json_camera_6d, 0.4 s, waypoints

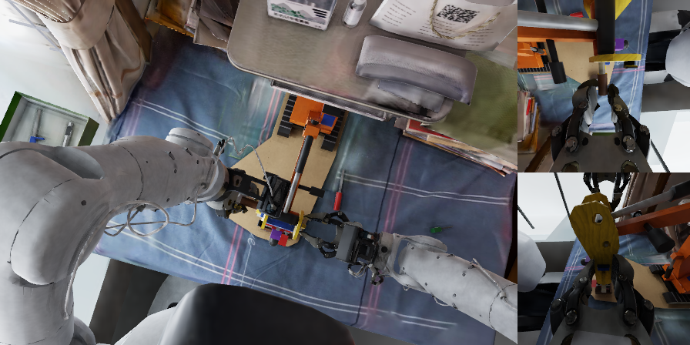R 95 108 987, -94 -30 14, 32 -94 14, 29. L -30 57 956, 37 28 89, -33 93 -16, 16. Camera 1192, 0 -16 -99
{"right": {"position": [0.095, 0.108, 0.987], "rotation": [-0.093, -0.174, -0.980, 0.318, -0.938, 0.136], "gripper": 0.029}, "left": {"position": [-0.030, 0.057, 0.956], "rotation": [0.870, 0.236, -0.434, -0.330, 0.931, -0.156], "gripper": 0.016}}

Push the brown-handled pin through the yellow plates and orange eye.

{"right": {"position": [0.095, 0.108, 0.987], "rotation": [-0.093, -0.173, -0.980, 0.319, -0.938, 0.135], "gripper": 0.028}, "left": {"position": [-0.027, 0.058, 0.956], "rotation": [0.867, 0.240, -0.437, -0.333, 0.931, -0.151], "gripper": 0.000}}
